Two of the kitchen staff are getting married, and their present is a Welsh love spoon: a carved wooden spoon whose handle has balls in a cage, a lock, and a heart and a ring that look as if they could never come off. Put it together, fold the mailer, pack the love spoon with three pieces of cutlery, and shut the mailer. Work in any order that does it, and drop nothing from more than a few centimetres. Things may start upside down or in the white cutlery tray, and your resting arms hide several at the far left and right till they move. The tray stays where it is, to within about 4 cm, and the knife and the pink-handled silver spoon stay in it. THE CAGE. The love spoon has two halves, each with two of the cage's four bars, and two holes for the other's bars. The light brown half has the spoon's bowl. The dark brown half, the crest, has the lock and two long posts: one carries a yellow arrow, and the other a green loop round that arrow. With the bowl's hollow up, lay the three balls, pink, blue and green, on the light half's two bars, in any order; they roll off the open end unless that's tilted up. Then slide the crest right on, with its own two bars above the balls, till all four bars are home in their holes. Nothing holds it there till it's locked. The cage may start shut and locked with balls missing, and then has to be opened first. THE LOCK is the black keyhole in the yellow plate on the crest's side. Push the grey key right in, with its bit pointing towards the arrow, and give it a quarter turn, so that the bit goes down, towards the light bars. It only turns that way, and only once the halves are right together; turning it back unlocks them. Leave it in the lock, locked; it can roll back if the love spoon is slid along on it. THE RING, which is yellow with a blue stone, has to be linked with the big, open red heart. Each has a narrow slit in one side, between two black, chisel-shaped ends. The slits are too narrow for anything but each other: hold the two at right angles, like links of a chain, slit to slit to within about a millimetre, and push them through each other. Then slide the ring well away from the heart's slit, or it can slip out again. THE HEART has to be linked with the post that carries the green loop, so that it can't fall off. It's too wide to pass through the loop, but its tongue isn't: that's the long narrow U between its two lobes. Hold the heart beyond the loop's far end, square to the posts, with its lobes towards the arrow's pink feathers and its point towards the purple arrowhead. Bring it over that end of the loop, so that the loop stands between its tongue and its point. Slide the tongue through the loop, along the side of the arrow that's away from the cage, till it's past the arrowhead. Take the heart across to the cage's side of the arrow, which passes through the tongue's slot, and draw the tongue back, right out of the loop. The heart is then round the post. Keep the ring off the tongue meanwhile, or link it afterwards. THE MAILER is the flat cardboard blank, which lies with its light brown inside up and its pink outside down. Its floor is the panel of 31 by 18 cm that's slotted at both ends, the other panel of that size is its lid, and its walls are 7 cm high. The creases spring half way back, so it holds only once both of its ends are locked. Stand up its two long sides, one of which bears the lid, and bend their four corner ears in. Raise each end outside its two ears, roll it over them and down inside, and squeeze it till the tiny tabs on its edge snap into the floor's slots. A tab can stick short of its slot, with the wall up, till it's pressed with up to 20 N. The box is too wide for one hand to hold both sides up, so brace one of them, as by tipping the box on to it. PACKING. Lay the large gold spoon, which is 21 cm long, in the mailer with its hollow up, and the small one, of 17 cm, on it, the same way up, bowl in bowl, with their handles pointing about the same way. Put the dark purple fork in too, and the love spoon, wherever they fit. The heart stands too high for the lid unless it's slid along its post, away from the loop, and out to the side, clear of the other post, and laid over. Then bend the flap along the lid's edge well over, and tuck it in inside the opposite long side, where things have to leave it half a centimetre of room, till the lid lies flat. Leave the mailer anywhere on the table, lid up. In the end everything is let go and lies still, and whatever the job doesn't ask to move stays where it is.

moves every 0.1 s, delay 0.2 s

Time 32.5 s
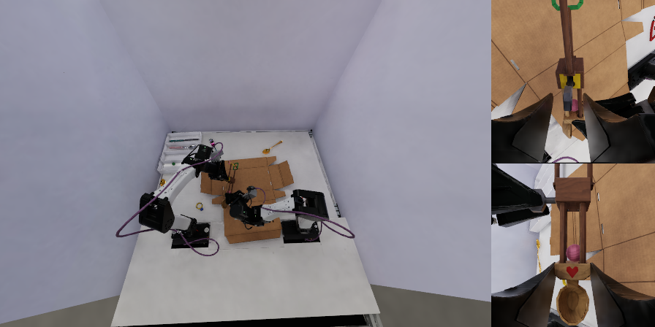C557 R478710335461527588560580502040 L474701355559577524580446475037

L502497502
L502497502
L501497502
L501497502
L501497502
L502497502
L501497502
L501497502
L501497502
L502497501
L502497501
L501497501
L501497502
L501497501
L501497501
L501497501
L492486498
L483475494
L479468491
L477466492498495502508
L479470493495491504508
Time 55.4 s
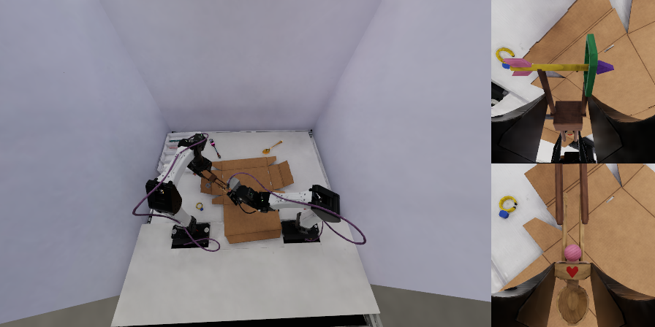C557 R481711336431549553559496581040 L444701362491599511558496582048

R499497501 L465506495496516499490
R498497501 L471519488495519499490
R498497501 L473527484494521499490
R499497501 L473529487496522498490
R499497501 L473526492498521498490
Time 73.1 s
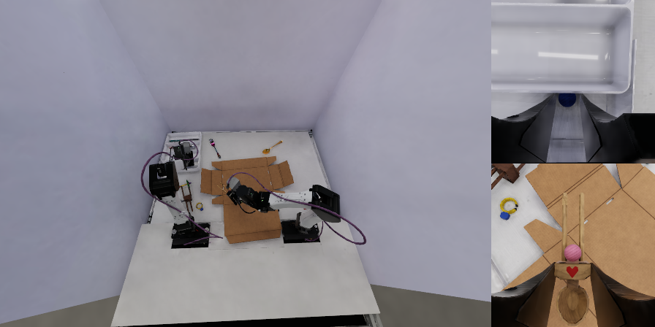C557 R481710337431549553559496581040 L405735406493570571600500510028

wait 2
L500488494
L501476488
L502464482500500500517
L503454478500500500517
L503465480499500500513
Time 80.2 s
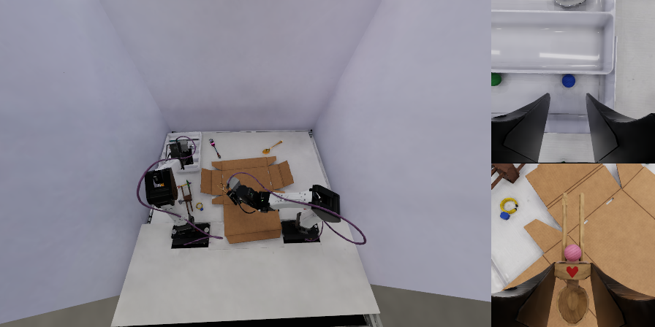C557 R481710337431549553559496581040 L406724402493569572599500510044

L499520509
L499513509
L499508510
L499506509
L500504508
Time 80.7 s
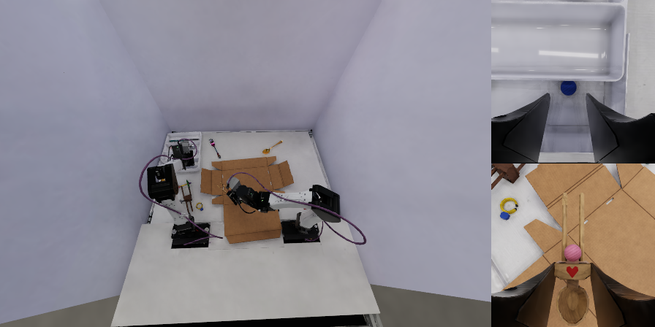C557 R481710337431549553559496581040 L405732404493571571600500510044

L500504507
L500503507
L500505508
L501503507
L501500506
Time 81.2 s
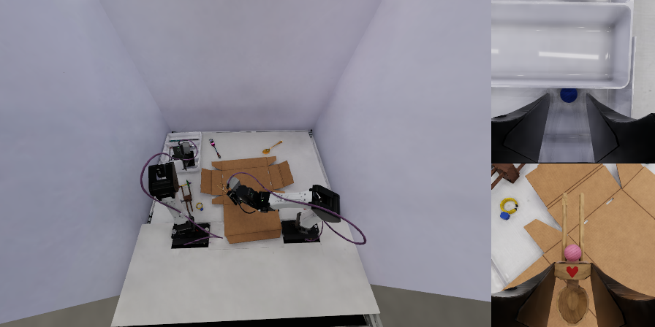C557 R481710337431549553559496581040 L405735405493570571600500510044

L501497505
L501495505
L501496505
L501496504
L501496504
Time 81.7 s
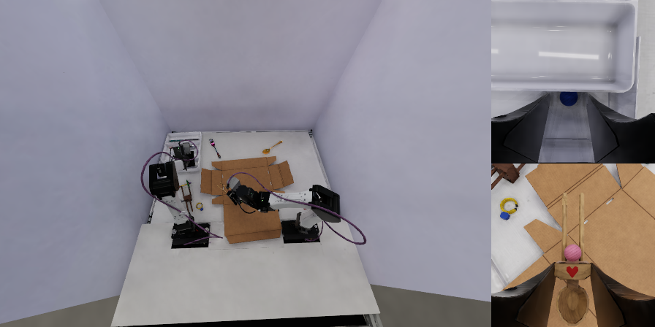C557 R481710337431549553559496581040 L405736406493570571600500510044

L501496504
L501496504
L501496504
L501496504
L501496504
L501496504
L501496504
L501496504
L501496504
L501496504
L500496504
L500497503
L500498502
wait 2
L500499501500500499460
L499499501500500499460
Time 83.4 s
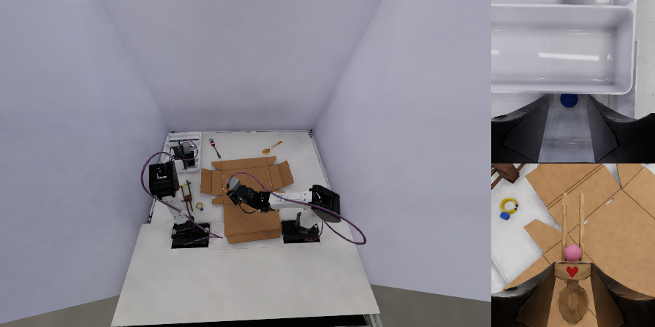C557 R481710337431549553559496581040 L405736406493570571600500510044

L500499501500500499467
L500500500500500500480
L500500500500500500480
L500500500500500500480
hold
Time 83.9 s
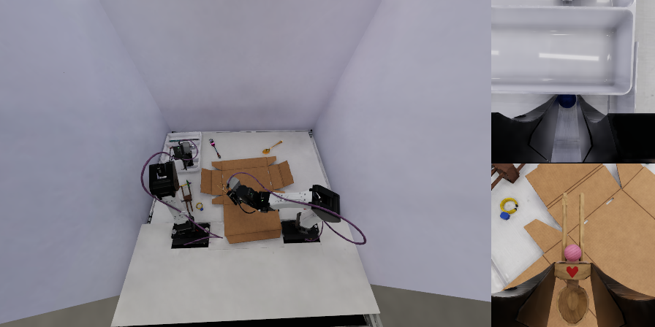C557 R481710337431549553559496581040 L405735406493569572600500510020

hold
hold
hold
L500500500500500500504
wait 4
L500500500500500500514
L500500500500500500508
L500500500500500500505
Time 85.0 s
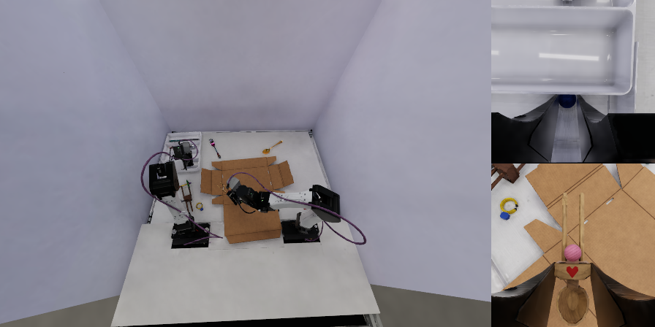C557 R481710337431549553559496581040 L405735406493569572600500510021

hold
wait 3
L501487495
L501475489
L502463484500500500517
L502452480500500500517
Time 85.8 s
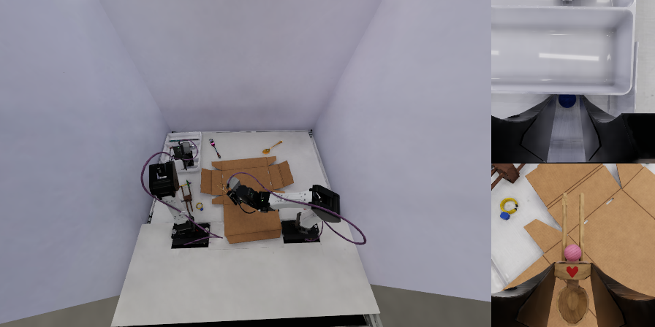C557 R481710337431549553559496581040 L405735406493570571600500510028

L501462482500500500513
L501480485
L500497488496500499500
L500503489495500499500
L500501491496500499500
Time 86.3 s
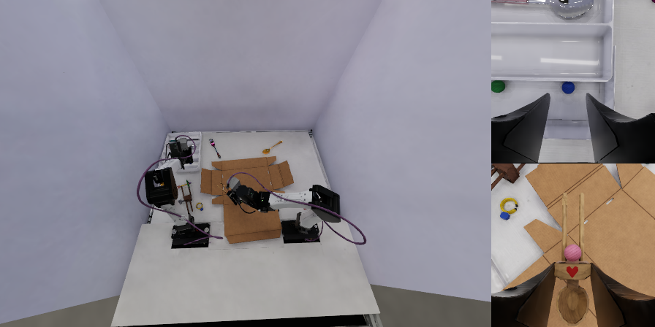C557 R481710337431549553559496581040 L405722404492567574600501510044

L500500493
L499499494
L499498495
L499498495
L499498495
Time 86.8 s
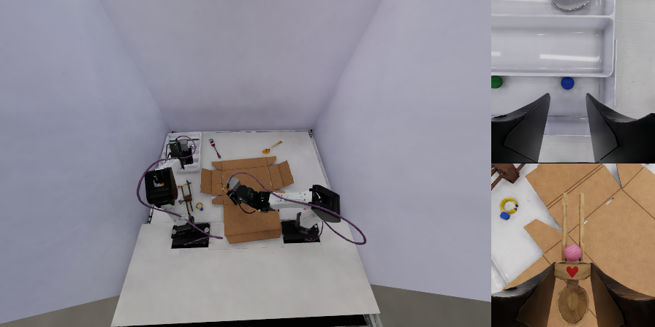C557 R481710337431549553559496581040 L405723402492568572600500510044

L499498495
L499498495
L499498495
L499498495
L499498495
L499498496
L499497497
L499496499
L499495500
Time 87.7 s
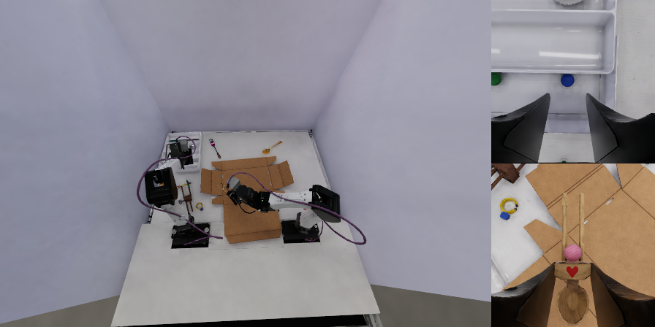C557 R481710337431549553559496581040 L405724401493570571599500510044

L500495500
L500495500
L500495500
L500495500
L499495501
L500495500
L500495500
L500496500
L500497500
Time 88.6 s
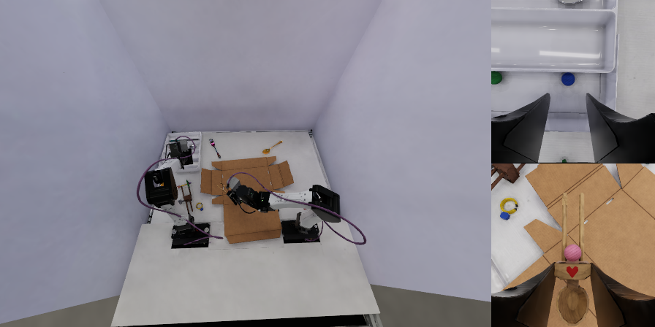C557 R481710337431549553559496581040 L405724401493570571599500510044

L500498500
L500498500
L500493497
L499488494
L499492496
L500498499
L501507502
L501512503
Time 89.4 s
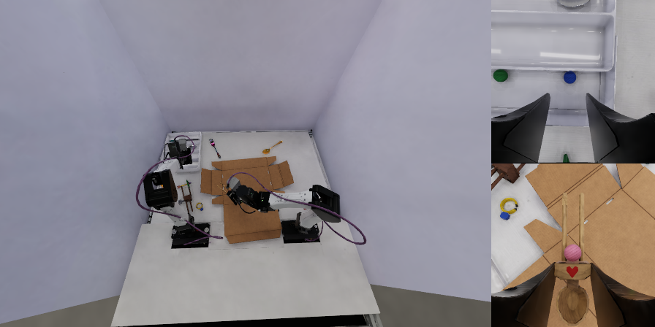C557 R481710337431549553559496581040 L405720400492569572599500511044

L501514504
L501516504
L501515504
L501513504
L501511504
L502511504
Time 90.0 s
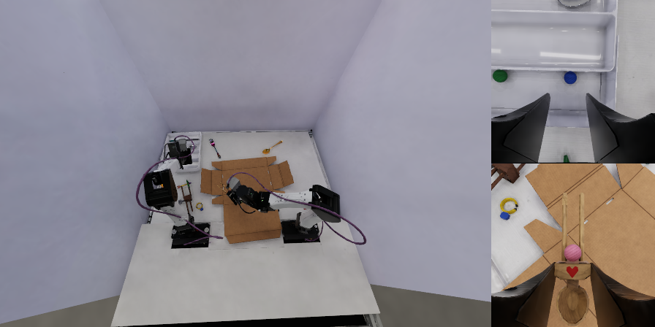C557 R481710337431549553559496581040 L404721400492569571599500511044

L502511503
L501511503
L502511503
L502511503
L502511503
L502511503
L502511503
L502510502
L502507501
L502504500
L502502499
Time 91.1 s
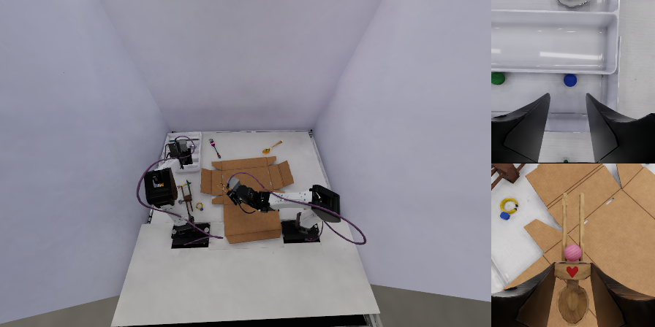C557 R481710337431549553559496581040 L404723401492570571599500511044

L502503498
L501504497
L501504497
L502504497
L501504497
L501504497
L501504497
L501504497
L501504497
L501504497
L501513501
L501520504
L500524506
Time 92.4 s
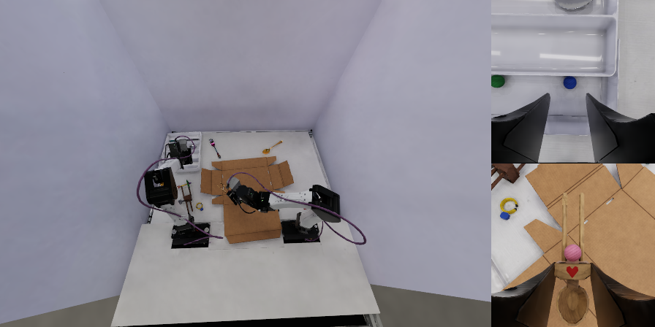C557 R481710337431549553559496581040 L404723402492569572599500510044

L500522506
L500515506
L500511506
L500509505
L500507503
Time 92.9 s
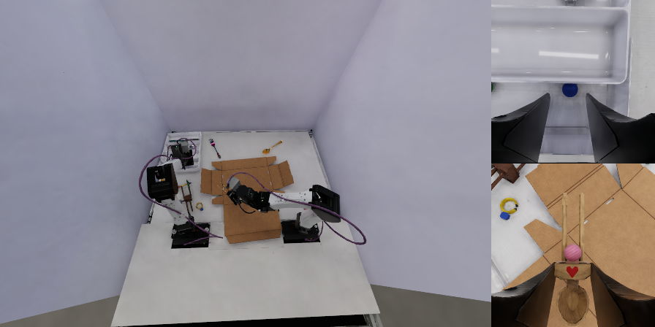C557 R481710337431549553559496581040 L404731404493570571599500510044

L500507502
L500507502
L500509503
L500508501
L501505501
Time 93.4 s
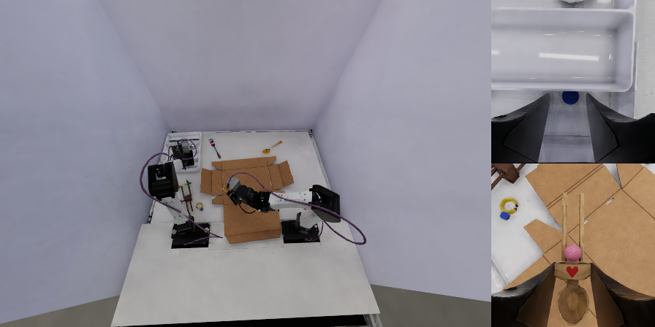C557 R481710337431549553559496581040 L404734406493569572599500510044

hold
hold
hold
hold
L501501499500500500460
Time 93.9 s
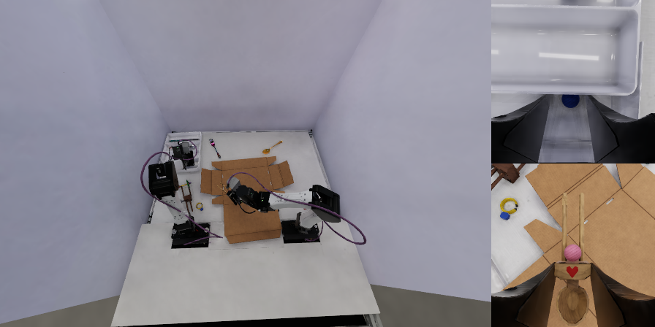C557 R481710337431549553559496581040 L403735406493570571599500510044

L501501499500500500460
L501501499500500500467
L501501498500500500480
L501501498500500500480
L501501498500500500480
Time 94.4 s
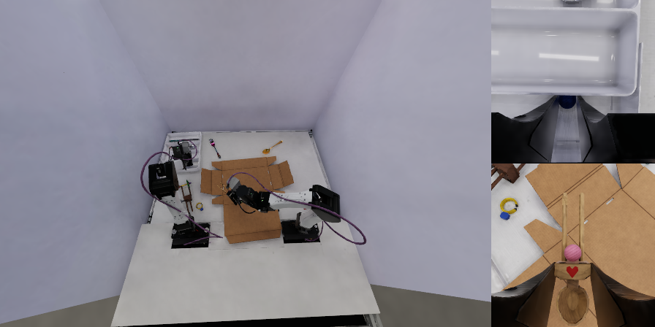C557 R481710337431549553559496581040 L403735407493569572599500510020

hold
L501501498
hold
hold
hold
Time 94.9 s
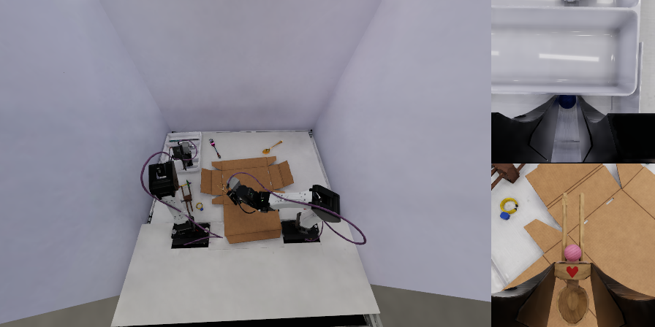C557 R481710337431549553559496581040 L403735406493569572599500510020

hold
L500500499499499500504
hold
hold
hold
hold
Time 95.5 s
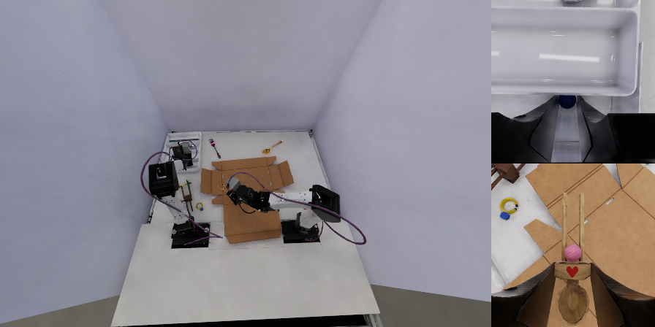C557 R481710337431549553559496581040 L404735407492569572599500510021

L500501498499500500514
L500501498499500500508
L500500499499500500506
hold
hold
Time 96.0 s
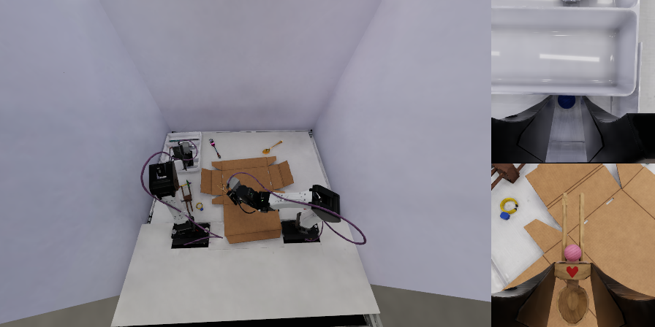C557 R481710337431549553559496581040 L404736407492569572599501510030

hold
hold
L499487494
L499474489
L500461485501500500516
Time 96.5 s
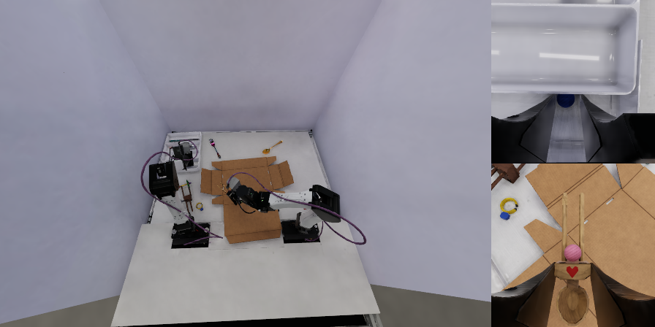C557 R481710337431549553559496581040 L404736406493570571600500510029

L499450483502500500516
L499463487502500500513
L500482490
L500498494
L500502495
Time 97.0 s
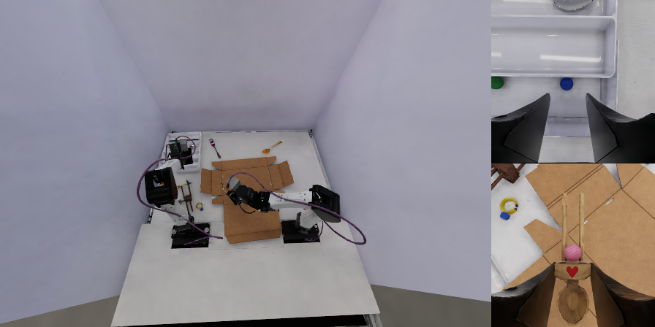C557 R481710337431549553559496581040 L405723402492568573599501510044

L499500497
hold
L499499499
L499498499
L499498500
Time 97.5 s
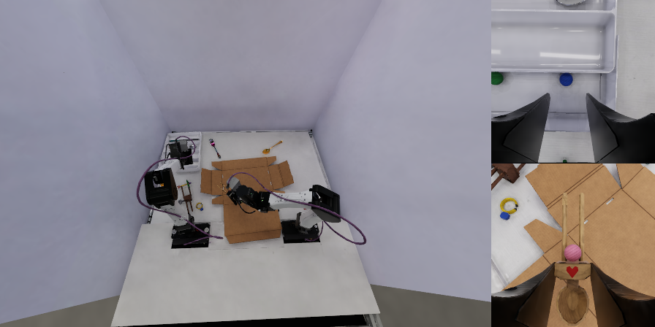C557 R481710337431549553559496581040 L405723401493570571600500510044

L499498500
L499498500
L499498500
L498498500
L499498500
L499498500
L499498500
L499498500
L499498500
L499498500
L499498500
L499498500
L499498500
L498498500
L498499500
L498499500
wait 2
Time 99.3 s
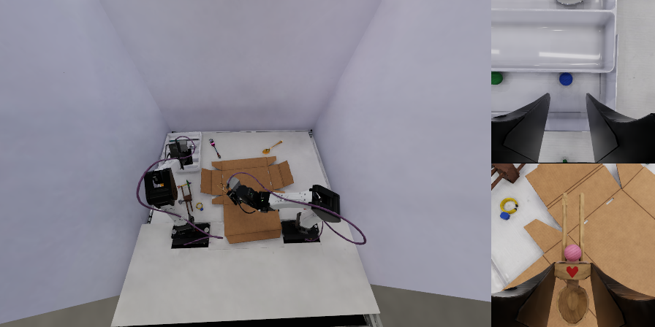C557 R481710337431549553559496581040 L405723401493570571600500510044

L497492497
L496485495
L496489496
L498494500
L499503503
L500508504
L500510505
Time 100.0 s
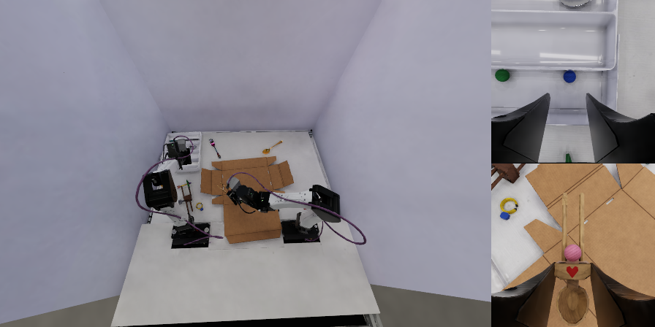C557 R481710337431549553559496581040 L404721400493569572599500510044

L500512506
L500512506
L500510506
L500508506
L500507506
L500507505
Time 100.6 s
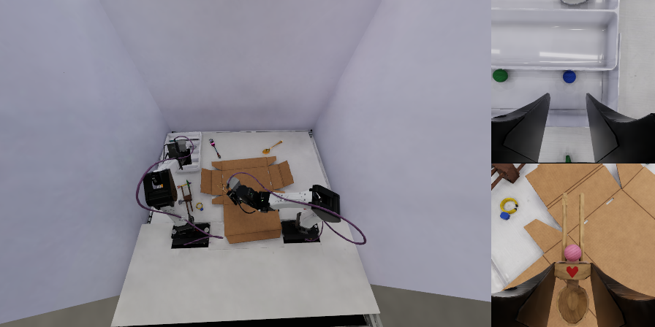C557 R481710337431549553559496581040 L404722400493570572600500510044

L500507505
L500507505
L500507505
L500507505
L500507505
L500506504
L500503503
L500499503
L500498502
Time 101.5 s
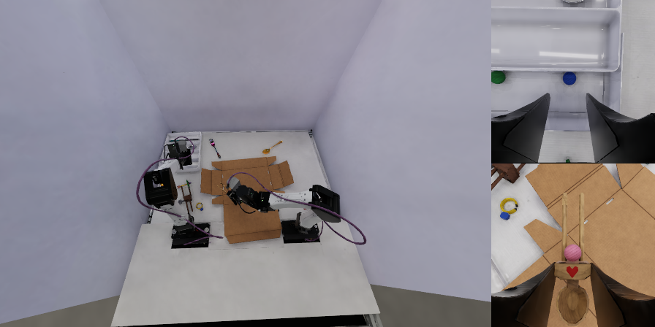C557 R481710337431549553559496581040 L404724401493570571600500510044

L500499502
L501499501
L501499501
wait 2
L500508505
L500516508
L500521510
L500520510
